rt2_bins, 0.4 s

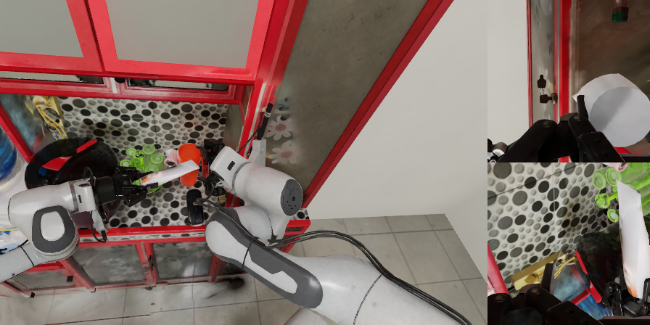R 489 -56 451, 68 48 -56, -62 -3 -78, 87. L 508 83 336, 37 -91 -19, 92 38 -1, 43. Camera -2 -12 1095, 59 -21 -78, -13 -98 17

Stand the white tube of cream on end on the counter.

0 133 121 97 127 108 167 0 128 128 128 128 128 128 242
